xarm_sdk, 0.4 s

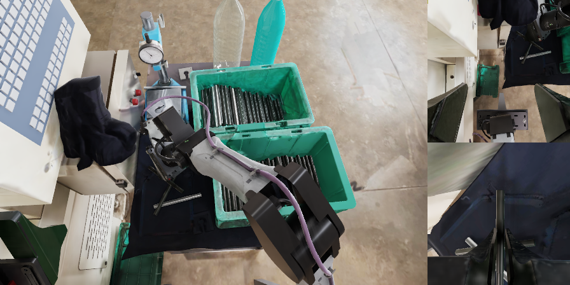R 339 124 39, 12 61 -78, 67 -64 -39, 10. L 155 234 369, 81 -1 -59, -1 -100 0, 87. Camera 107 -10 706, 43 -2 -90, -5 -100 0
right.set_servo_cartesian([338.9, 124.1, 39.3, -153.3, -29.1, 32.6])
right.set_gripper_position(98)
left.set_servo_cartesian([154.6, 234.3, 368.9, -179.6, -53.8, -0.9])
left.set_gripper_position(848)

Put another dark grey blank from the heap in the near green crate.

right.set_servo_cartesian([347.7, 121.1, 63.6, -153.0, -32.1, 31.3])
right.set_gripper_position(0)
left.set_servo_cartesian([154.9, 234.2, 369.0, -179.6, -53.8, -0.9])
left.set_gripper_position(850)
